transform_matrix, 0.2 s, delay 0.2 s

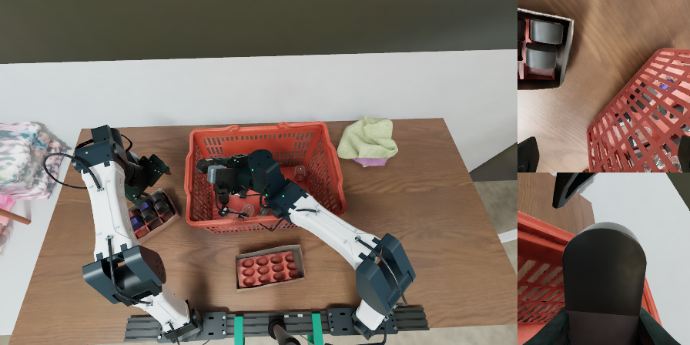R 402 164 276, 50 82 -28, 69 -18 70, 37. L 377 342 223, 23 -21 -95, 69 -65 31, 88. Camera 46 59 916, 46 -2 -89, -3 -100 0
right matrix: -0.527 0.690 0.497 0.402 0.543 -0.176 0.821 0.164 0.654 0.702 -0.281 0.276; gripper: 0.037
left matrix: 0.685 0.692 0.227 0.377 0.729 -0.651 -0.214 0.342 -0.001 0.312 -0.950 0.223; gripper: 0.088

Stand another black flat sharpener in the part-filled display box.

right matrix: -0.537 0.672 0.510 0.397 0.531 -0.200 0.823 0.163 0.655 0.713 -0.249 0.292; gripper: 0.027
left matrix: 0.601 0.666 0.442 0.358 0.778 -0.359 -0.516 0.263 -0.185 0.653 -0.734 0.328
